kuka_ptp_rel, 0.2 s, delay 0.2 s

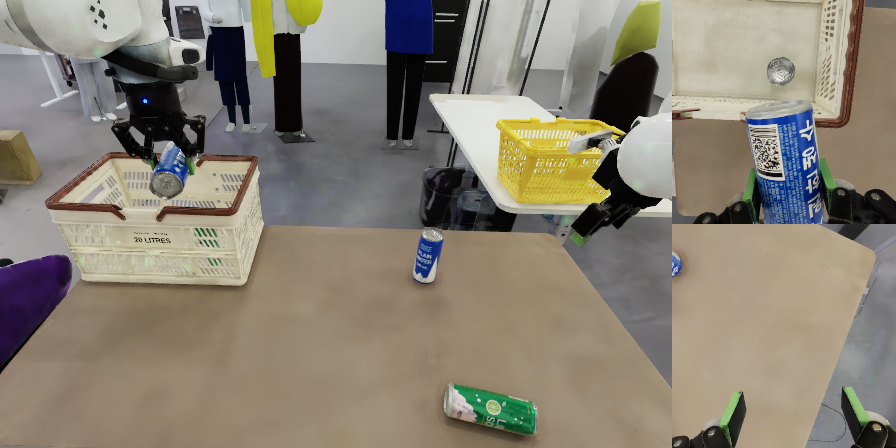R joints 2 -28 -8 -147 -5 137 -25, 465 -456 217, 30 -4 -95, 40 -90 17, 88. L joints -21 -17 7 -118 7 109 -26, 494 306 309, 14 3 -99, 19 -98 0, 54. Camera -89 15 612, 82 0 -58, 2 -100 2

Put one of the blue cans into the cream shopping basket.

L: PTP_REL {A1 1.87, A2 5.20, A3 3.68, A4 6.99, A5 -1.31, A6 -1.65, A7 6.62}
L: GRIP(13.9)
